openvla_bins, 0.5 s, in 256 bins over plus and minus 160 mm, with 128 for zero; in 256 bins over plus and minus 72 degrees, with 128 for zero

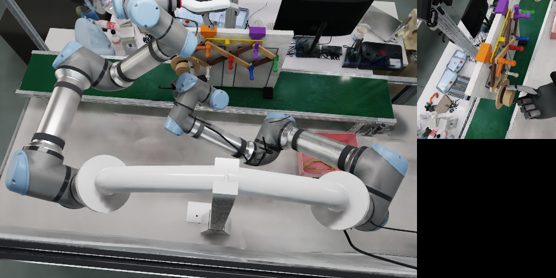R -113 -322 1386, 4 -92 40, -52 32 79, 89, tips -30 78 209, -26 183 208, -24 122 123, -46 121 109, -64 115 91. L 52 -424 1055, 40 42 81, 86 -48 -18, 81, tips 36 83 204, 31 178 204, 26 121 119, 47 120 105, 66 113 87. Camera 1623, 0 -40 -92

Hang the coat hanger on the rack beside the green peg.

126 165 112 128 128 128 255 128 128 128 128 128 128 128 128 128 128 128 128 128 128 128 128 128 128 128 128 128 230 128 127 128 128 128 128 128 128 128 128 128 128 128 128 128
